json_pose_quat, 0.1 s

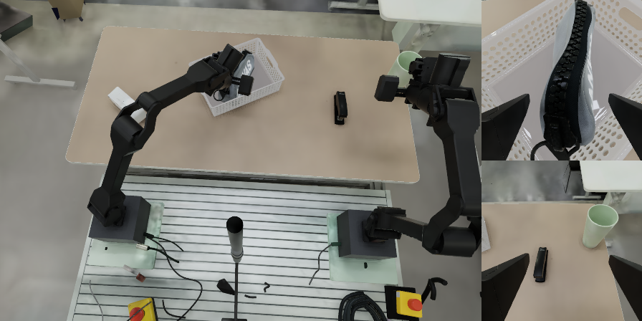R 355 -411 280, 76 0 -64, -1 -100 -2, 86. L 474 77 88, 59 -14 -80, -22 -98 1, 86. Camera -164 1 965, 37 2 -93, 6 -100 1
{"right": {"position": [0.355, -0.411, 0.280], "rotation": [0.006, -0.907, 0.010, -0.422], "gripper": 0.086}, "left": {"position": [0.474, 0.077, 0.088], "rotation": [0.041, 0.943, -0.102, 0.315], "gripper": 0.086}}

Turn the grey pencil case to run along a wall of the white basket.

{"right": {"rotation": [0.006, -0.906, 0.010, -0.422]}, "left": {"position": [0.476, 0.076, 0.083], "rotation": [0.040, 0.943, -0.105, 0.313]}}
